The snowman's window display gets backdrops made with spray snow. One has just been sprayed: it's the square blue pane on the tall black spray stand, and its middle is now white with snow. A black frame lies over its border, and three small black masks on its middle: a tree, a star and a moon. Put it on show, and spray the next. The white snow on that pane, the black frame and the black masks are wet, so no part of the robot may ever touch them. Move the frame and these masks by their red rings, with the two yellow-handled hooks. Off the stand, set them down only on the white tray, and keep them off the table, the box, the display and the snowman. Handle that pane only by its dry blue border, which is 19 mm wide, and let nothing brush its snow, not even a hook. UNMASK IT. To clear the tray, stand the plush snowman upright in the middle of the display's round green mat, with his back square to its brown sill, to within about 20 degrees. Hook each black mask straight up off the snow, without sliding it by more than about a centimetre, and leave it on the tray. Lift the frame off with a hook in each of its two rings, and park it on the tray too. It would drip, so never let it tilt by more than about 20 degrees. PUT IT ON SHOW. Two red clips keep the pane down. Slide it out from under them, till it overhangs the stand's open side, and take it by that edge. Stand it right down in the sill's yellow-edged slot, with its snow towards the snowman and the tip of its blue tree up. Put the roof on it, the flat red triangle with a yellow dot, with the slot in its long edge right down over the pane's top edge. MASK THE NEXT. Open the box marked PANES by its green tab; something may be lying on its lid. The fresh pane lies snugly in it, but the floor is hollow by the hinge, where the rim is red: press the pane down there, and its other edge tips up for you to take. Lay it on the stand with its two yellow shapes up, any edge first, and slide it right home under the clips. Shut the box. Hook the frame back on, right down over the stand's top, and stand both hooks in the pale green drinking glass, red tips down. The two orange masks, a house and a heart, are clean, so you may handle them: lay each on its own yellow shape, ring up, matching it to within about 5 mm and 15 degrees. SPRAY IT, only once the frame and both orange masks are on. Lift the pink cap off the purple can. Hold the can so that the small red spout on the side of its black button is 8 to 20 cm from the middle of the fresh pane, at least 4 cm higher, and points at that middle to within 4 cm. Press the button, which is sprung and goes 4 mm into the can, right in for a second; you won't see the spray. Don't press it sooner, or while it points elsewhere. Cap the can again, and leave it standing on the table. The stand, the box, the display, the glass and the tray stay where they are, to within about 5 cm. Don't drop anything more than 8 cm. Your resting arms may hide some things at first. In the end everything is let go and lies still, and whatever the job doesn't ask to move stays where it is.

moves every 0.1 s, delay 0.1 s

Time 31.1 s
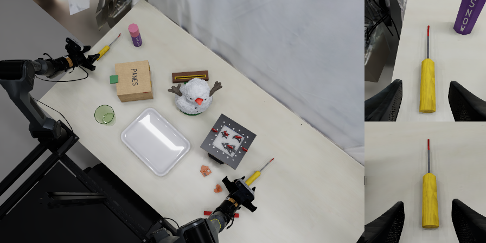C576 R567804265559559555569498428051 L404803408552557564577500437051

R507493500502502499500
R506492500
R506493500
R506493500
R505494500
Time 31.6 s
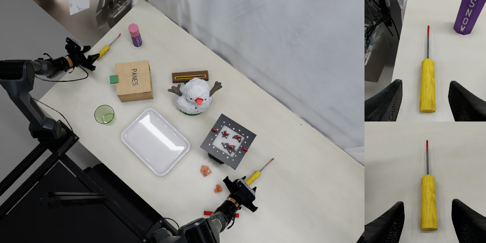C576 R568804265559559555569499427051 L404803408552557564577500437051

R503495499
R502497499
R501498499
hold
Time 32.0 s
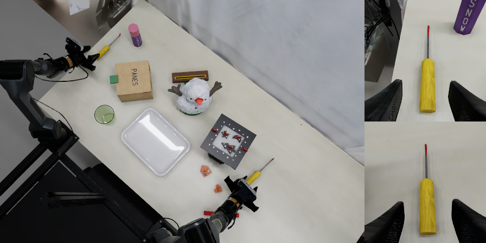C576 R569803266560558555568499427051 L404803408552557564577500437051

hold
hold
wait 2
R506507507500500500492 L508508506500500500492
R512512513500500499492 L515514511500501500492
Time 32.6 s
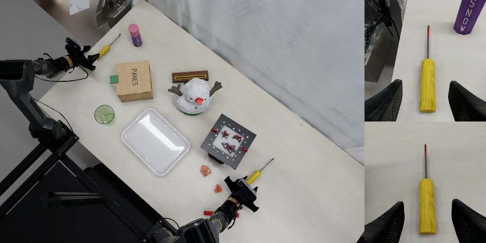C576 R570803266560558555568499427047 L404803408552557564578500437046

R512515514 L516515513
R509517514 L514513512
R507515512 L512512510
R506513511 L511511509
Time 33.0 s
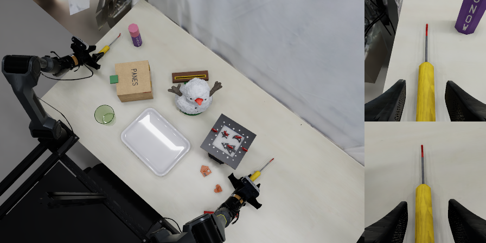C576 R574807269561558554567499426043 L408808412552558563577500436043

R505511510 L509509507
R503509508 L507506506
R501509506 L504506504
R499510505 L503507502
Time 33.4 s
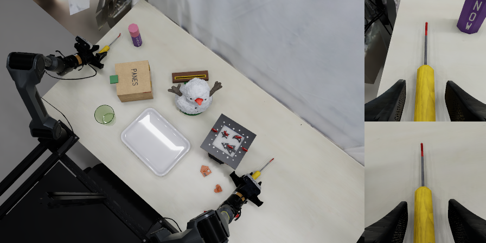C576 R576810270561558554567499426043 L411811414552558563577500436043

R499510505 L502509501
R499511505 L502509501
R499508504 L502507501
R498506504501499499460 L502504501501500501460
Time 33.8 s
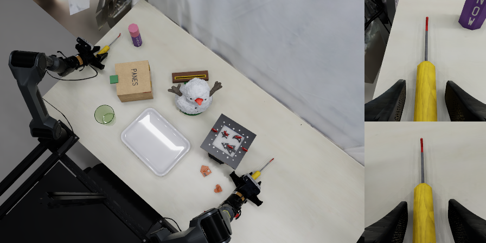C576 R576813271561558554567499426043 L411814414552558563577499436043

R498504504501499499460 L502501501501500501460
R498503504501499499473 L502500501501500500473
R498503503500499500479 L502500501500500500480
R498503503500499500479 L502500501500500500480
